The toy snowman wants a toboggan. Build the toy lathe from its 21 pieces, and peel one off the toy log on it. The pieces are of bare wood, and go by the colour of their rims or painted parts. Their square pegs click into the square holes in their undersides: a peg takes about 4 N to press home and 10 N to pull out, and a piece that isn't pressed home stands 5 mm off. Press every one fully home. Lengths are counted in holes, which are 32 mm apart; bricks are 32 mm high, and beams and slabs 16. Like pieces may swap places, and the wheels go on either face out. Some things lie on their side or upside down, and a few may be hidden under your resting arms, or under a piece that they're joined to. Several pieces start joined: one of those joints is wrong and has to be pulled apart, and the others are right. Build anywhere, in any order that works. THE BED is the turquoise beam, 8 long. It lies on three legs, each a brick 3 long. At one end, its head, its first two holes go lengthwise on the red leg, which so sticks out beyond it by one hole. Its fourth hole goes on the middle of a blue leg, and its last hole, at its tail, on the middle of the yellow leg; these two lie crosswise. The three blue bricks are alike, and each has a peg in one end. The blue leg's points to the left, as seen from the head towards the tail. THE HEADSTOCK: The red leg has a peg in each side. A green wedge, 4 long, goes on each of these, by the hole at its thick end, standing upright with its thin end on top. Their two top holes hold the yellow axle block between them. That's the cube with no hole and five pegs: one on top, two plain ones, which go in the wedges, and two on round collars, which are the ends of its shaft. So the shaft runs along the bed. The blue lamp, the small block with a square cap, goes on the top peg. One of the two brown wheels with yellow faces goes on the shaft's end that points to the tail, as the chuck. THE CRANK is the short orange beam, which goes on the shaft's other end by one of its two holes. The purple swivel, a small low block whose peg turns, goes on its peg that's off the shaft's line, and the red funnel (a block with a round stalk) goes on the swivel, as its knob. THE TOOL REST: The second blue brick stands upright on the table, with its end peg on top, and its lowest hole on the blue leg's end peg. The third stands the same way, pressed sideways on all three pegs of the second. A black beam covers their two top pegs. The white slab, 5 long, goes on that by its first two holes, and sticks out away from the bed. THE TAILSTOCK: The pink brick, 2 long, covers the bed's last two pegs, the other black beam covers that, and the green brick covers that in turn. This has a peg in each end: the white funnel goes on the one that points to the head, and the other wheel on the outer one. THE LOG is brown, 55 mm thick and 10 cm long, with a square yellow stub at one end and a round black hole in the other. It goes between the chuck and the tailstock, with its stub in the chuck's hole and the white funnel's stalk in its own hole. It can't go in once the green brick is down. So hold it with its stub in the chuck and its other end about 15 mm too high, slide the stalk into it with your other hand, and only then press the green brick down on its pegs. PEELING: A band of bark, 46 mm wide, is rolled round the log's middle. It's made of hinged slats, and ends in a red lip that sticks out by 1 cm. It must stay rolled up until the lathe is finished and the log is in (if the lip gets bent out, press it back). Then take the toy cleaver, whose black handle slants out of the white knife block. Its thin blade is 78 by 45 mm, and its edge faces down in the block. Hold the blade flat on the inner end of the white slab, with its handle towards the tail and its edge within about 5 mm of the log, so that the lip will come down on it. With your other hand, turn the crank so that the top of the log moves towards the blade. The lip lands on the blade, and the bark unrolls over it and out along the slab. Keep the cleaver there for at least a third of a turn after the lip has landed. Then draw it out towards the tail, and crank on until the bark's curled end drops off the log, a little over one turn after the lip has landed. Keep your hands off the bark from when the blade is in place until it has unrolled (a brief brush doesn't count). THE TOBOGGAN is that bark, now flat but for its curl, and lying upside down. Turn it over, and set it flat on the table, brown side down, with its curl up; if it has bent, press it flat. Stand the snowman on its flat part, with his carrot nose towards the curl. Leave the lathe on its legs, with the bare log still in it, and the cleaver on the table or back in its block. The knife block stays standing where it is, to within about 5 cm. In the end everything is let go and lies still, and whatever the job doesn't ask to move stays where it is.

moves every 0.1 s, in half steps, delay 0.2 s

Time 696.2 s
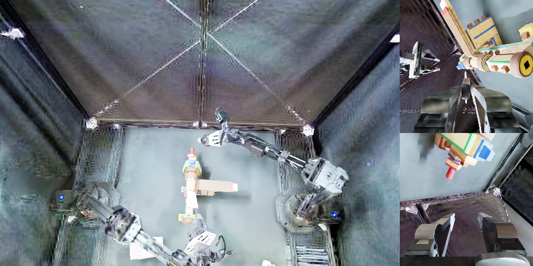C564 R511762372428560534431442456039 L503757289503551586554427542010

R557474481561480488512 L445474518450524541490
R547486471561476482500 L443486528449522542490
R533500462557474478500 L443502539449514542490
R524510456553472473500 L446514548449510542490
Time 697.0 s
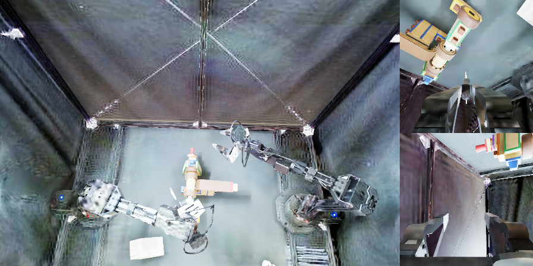C564 R525749364422538549449505414060 L484753298481589542585494552010

R513524451553468471500 L440520534438492528490
R514524452553468471500 L443514525435492525490
R514524452553468471500 L446506517432492519490
R514526452554468472500 L449504514431490515490
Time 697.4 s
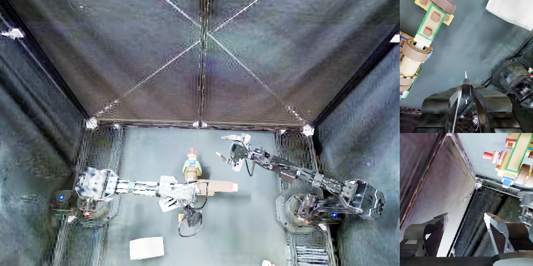C564 R527748356419535546470544415060 L475757307463592509580527554010

R514526452554468472500 L456508518428490509490
R516526453557468472500 L460516522425490507490
R516528453555468474500 L469534534425490504490
R516528453555470474500 L473550544425490501490
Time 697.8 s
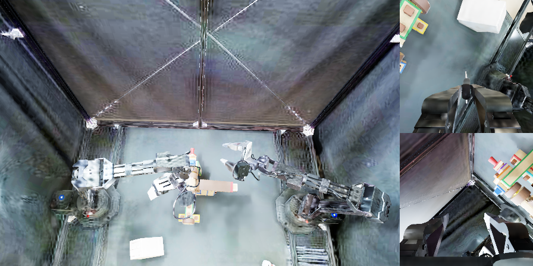C564 R530748349415531543494575434060 L467758312456585471573553543010

R514530452555470474500 L476576555425490495490
R516530453557470475500 L477600562424488494490
R516534453555470476500 L471602559425482490490
R516534453557472478500 L466598554428478487490
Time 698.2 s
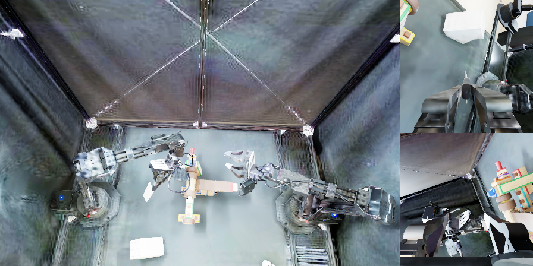C564 R533747341412528538515593468060 L461767321460566437573565521010

R516534453557472478500 L462588544432474480490
R516536451555472479500 L460582537434470476490
R517536452557472481500 L462576529442466473490
R517536452555474482500 L464572524446464471490
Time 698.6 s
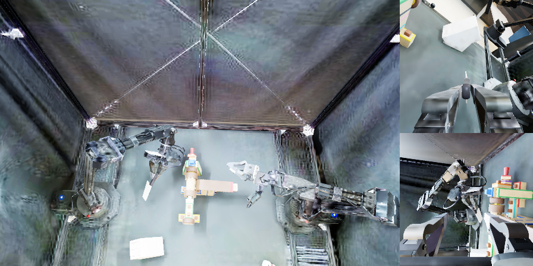C564 R536748333408524532528595510060 L455783332474540412579561505010

R516538453557474483500 L477560511463474483490
R517540452557474483500 L490548499477484491490
R516542456557474483500 L500536489486494497490
R514542458558474485500 L503528489489496497490
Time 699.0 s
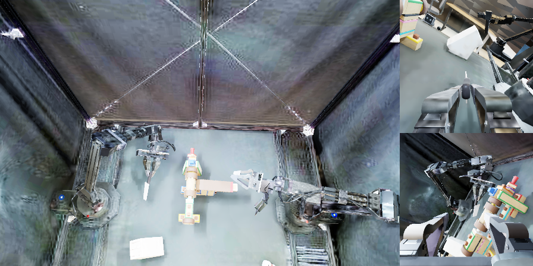C564 R539748325405519526530581551060 L449794337493521402586551505010

R503544469561478488500 L501518490490496499490
R494548477562478489500 L501512490490496499490
R477552494554484492500 L501506490490496499490
R466560508550488493500 L503504489492498497490
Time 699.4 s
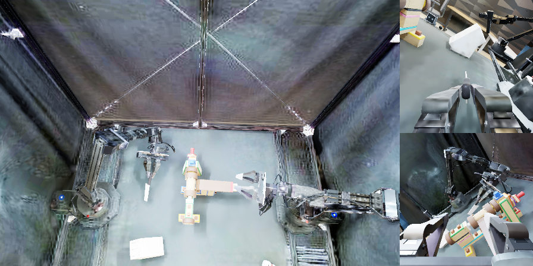C564 R541750319403514519524552582060 L449797337494519402586551505010

R460564520538490496500 L501506490492498497490
R460566522528490497500 L501504490490498499490
R467568521521490499500 L501504490490496499490
R473570518520490500500 L501504490492496497490
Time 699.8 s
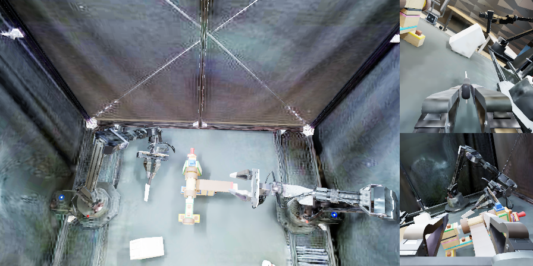C564 R535755320401507515517526595060 L449798337494519402586551505010

R480570514514490500500 L501504490490496499490
R487574510508490500500 L501504490490498499490
R496568504504494499500 L501504490490498499490
R503564500 L501504490490498499490
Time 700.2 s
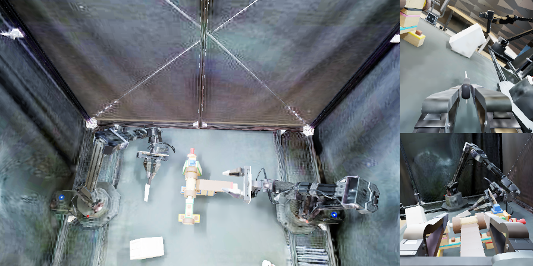C564 R530763324401502511511514598060 L449798337494519402586551505010

R507556496499498493500 L501504490490498499490
R510554499497500491500 L501504490490496499490
R510542499497500491500 L501504490490496499490
R511534497496500493500 L500504492492498497490
